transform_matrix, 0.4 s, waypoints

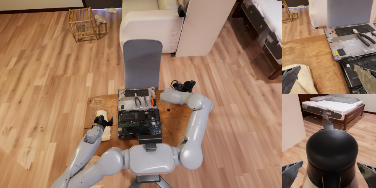R 561 -356 214, 48 -77 -42, -85 -53 0, 82. L 358 309 165, 80 -19 -57, -23 -97 0, 83. Camera -90 40 1285, 50 -1 -87, -6 -100 -2
right matrix: 0.227 -0.845 0.484 0.561 -0.356 -0.535 -0.766 -0.356 0.906 0.002 -0.422 0.214; gripper: 0.082
left matrix: 0.553 -0.232 0.801 0.358 -0.132 -0.973 -0.191 0.309 0.823 0.000 -0.568 0.165; gripper: 0.083

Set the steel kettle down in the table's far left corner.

right matrix: 0.227 -0.848 0.478 0.567 -0.356 -0.529 -0.770 -0.369 0.907 0.004 -0.422 0.210; gripper: 0.083
